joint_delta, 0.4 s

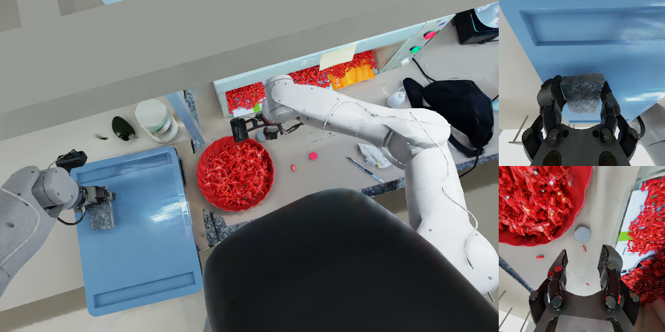R joints -23 -56 10 -78 -34 -33 69, 446 -150 71, 3 12 -99, 99 -17 1, 59. L joints -30 -41 59 -85 -31 6 -50, 419 381 156, -1 -1 -100, -18 -98 1, 67. Camera 192 16 1040, 17 -7 -98, -39 -92 0

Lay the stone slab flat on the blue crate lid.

R513502480501509506487499 L531491498518499493521459
